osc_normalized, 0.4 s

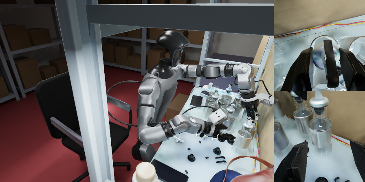R 336 -48 130, 77 57 -28, 59 -81 -4, 56. L 415 83 151, 42 -9 -90, -19 -98 0, 34. Camera 307 -717 610, -48 75 -46, 84 54 0

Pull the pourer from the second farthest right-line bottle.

[0.058, 0.062, -0.025, 0.015, -0.038, 0.024, -0.41, 0.005, 0.002, 0.000, 0.003, -0.005, 0.002, 1.00]
